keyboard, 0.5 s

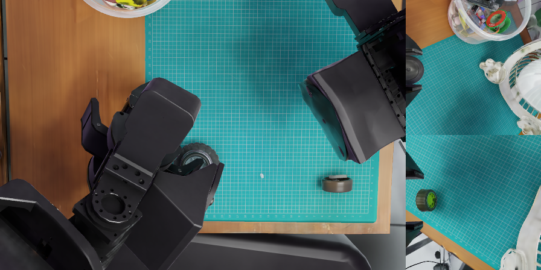R 199 649 -27, 7 99 -12, 88 0 48, 52. L -32 641 -40, 24 84 49, 86 4 -50, 37. Camera 712, 2 99 -12, 100 -2 0

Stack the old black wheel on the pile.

L> d20 r8 s42 k2 x12
